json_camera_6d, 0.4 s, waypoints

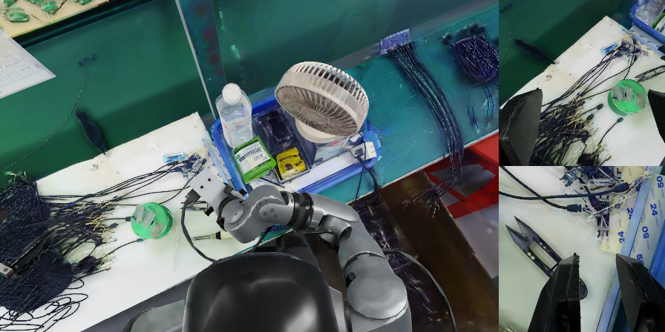R -76 57 675, -39 -24 89, 69 -72 11, 26. L -343 90 456, 31 -55 77, 93 36 -12, 80. Camera 720, 0 -25 -97
{"right": {"position": [-0.076, 0.057, 0.675], "rotation": [-0.611, -0.658, -0.441, 0.690, -0.715, 0.111], "gripper": 0.026}, "left": {"position": [-0.343, 0.090, 0.456], "rotation": [0.212, -0.752, -0.624, 0.926, 0.358, -0.117], "gripper": 0.080}}

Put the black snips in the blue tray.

{"right": {"position": [-0.101, 0.076, 0.671], "rotation": [-0.844, -0.287, -0.453, 0.213, -0.955, 0.209], "gripper": 0.036}, "left": {"position": [-0.343, 0.090, 0.456], "rotation": [0.212, -0.752, -0.624, 0.926, 0.358, -0.117], "gripper": 0.080}}
